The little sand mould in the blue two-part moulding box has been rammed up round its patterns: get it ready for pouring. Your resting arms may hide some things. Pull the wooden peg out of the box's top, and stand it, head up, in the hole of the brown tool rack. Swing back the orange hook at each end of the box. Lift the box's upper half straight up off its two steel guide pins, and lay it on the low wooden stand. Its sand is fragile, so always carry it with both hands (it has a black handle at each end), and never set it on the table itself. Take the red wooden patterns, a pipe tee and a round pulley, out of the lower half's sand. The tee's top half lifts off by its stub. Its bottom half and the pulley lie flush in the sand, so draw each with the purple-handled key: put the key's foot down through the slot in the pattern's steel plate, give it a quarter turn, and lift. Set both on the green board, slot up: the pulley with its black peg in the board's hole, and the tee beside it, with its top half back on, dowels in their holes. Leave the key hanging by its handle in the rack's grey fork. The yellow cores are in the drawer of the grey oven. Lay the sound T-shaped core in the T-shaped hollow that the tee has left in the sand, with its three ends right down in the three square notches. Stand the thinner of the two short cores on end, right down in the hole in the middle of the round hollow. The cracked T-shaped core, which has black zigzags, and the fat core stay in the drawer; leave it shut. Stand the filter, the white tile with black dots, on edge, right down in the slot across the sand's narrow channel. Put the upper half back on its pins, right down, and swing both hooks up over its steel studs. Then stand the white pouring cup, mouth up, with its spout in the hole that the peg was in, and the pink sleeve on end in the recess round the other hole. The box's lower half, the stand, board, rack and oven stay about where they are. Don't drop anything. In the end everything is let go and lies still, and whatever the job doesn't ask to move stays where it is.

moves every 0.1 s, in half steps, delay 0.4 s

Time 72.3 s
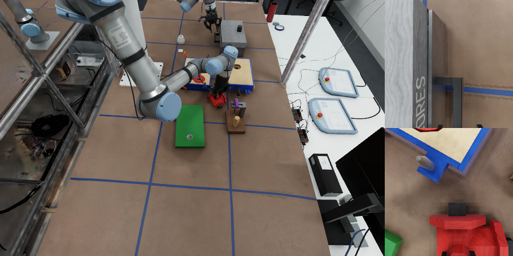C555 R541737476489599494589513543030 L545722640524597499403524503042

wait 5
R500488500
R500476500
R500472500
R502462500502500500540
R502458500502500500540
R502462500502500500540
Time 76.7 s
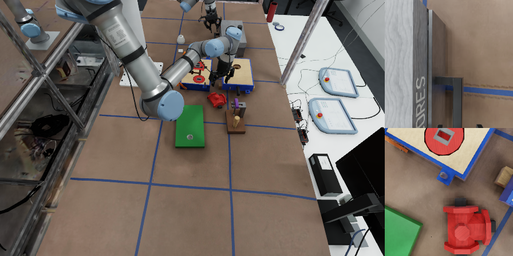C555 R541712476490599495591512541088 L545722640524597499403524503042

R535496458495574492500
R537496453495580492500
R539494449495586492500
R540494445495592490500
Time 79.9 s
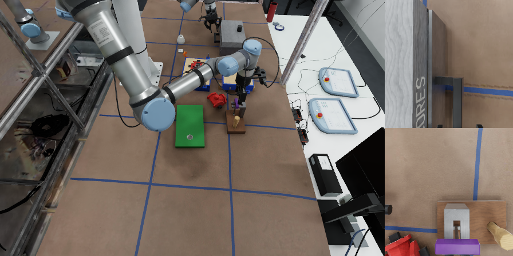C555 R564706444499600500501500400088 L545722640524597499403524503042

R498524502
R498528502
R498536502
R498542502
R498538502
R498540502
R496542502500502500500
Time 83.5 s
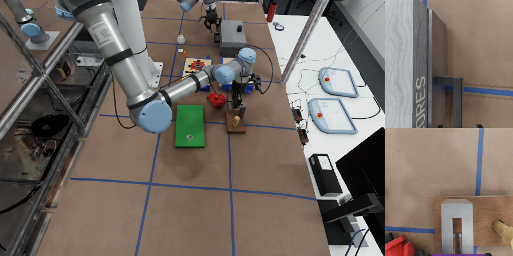C555 R560715444500600500500500400065 L545722640524597499403524503042

R484498501
R486498501
R486498501
R488496501
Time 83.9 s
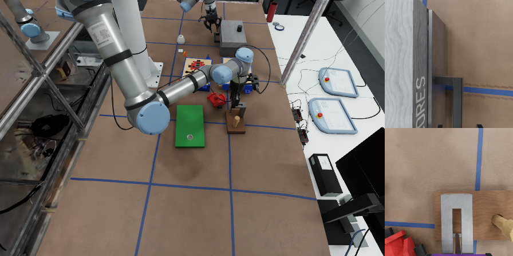C555 R558715444500600500500500400065 L545722640524597499403524503042

R488496501
R490496501
R490498501
R492498501
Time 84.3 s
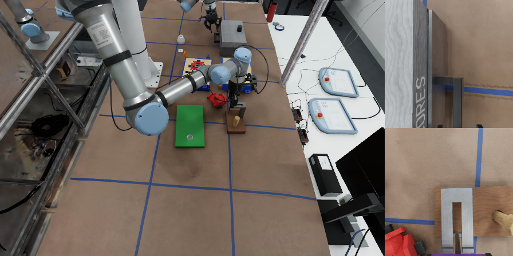C555 R556715444500600500500500400065 L545722640524597499403524503042

R492498501
R492498501
R492498501
R492498501
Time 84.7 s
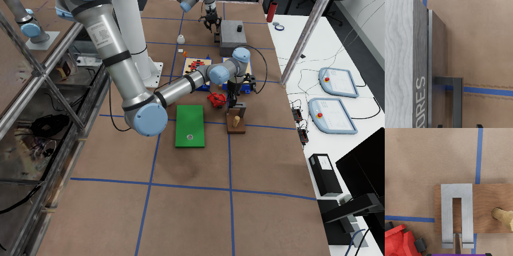C555 R554715444500600500500500400065 L545722640524597499403524503042

R492496501
R492496501
R492496501
R492498501
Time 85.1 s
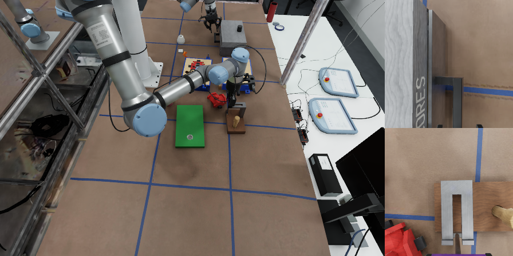C555 R553715444500600500500500400065 L545722640524597499403524503042

R494498500
R496498500
hold
hold
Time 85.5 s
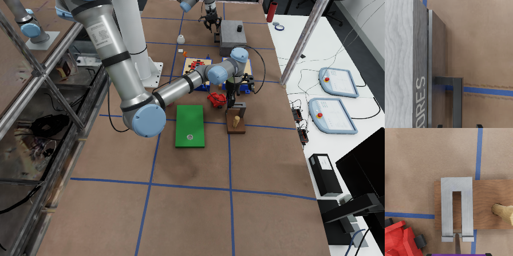C555 R552715444500600500500500400065 L545722640524597499403524503042

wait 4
R499498510500494500490
R497492540500480500490
R490484585500460500490
R481474636500438500490
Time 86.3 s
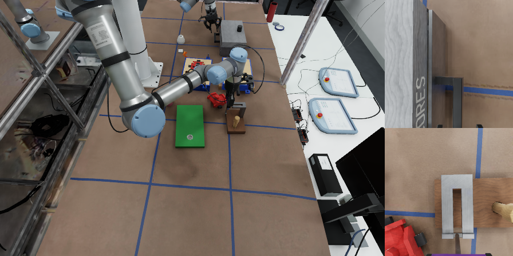C555 R552715444500600500500500400065 L545722640524597499403524503042

R470464676500418502490
R458456703500404502490
R446450714502398502490
R440448707502400502490
R442452682502412502490
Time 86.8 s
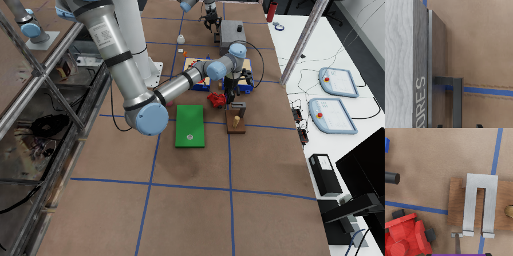C555 R550713454499600500518500402065 L545722640524597499403524503042

R451462642502432500490
R466474595502454500490
R480484556502474500490
R490490531502486500490
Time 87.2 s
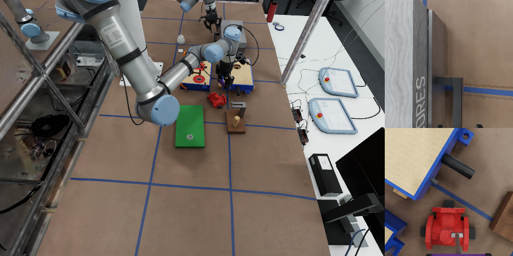C555 R544707479498600500556501417065 L545722640524597499403524503042

R495494516500492500490
R499496510
R498498506
R500498504
